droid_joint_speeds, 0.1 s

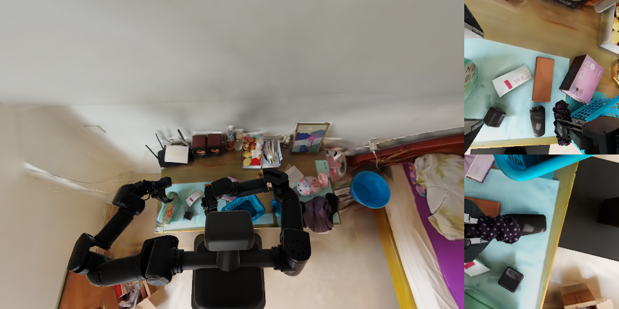R joints -65 -12 102 -98 28 -13 67, 249 114 158, -10 16 -98, -23 96 18, 15. L joints 28 70 12 -126 13 32 -65, 324 312 240, 8 -49 -87, -99 -17 0, 90. Camera 56 -3 1396, 39 -2 -92, -3 -100 1

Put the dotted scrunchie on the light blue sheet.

[0.13, 0.04, 0.02, 0.02, 0.10, 0.11, -0.06, 0.92, 0.00, 0.00, 0.00, 0.00, 0.00, 0.00, 0.00, 0.16]
